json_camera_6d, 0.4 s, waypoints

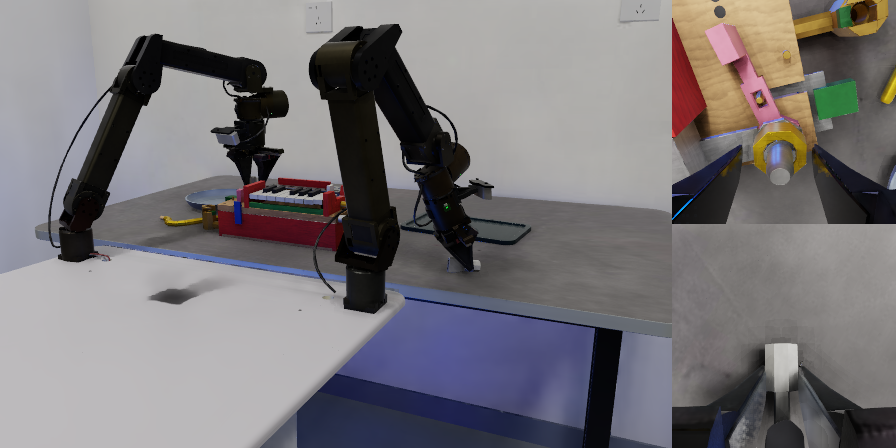R 237 72 1098, 41 86 29, 10 27 -96, 20. L -190 -98 1404, 1 96 27, -79 -16 60, 46. Camera 371, -1 -97 -26
{"right": {"position": [0.237, 0.072, 1.098], "rotation": [0.906, -0.422, -0.025, 0.102, 0.274, -0.956], "gripper": 0.020}, "left": {"position": [-0.190, -0.098, 1.404], "rotation": [-0.619, 0.215, -0.755, -0.786, -0.161, 0.598], "gripper": 0.046}}

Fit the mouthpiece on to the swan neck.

{"right": {"position": [0.237, 0.072, 1.098], "rotation": [0.906, -0.422, -0.025, 0.101, 0.274, -0.956], "gripper": 0.017}, "left": {"position": [-0.190, -0.094, 1.405], "rotation": [-0.192, 0.261, -0.946, -0.981, -0.042, 0.187], "gripper": 0.046}}
